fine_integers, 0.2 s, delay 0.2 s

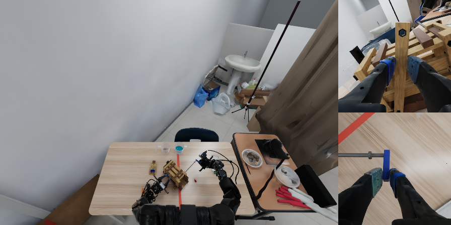R 428 -160 121, 48 49 -73, 72 -69 2, 8. L 310 81 116, 68 -72 14, -61 -66 -44, 15. Camera -109 75 1221, 70 2 -71, 3 -100 1
42847,-16003,12145,-24687,-10625,-9914,789,31004,8095,11565,15245,-11278,21552,1520

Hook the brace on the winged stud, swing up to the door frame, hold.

42846,-16008,12141,-24690,-10628,-9885,0,29866,7193,10569,14738,-13006,22328,0
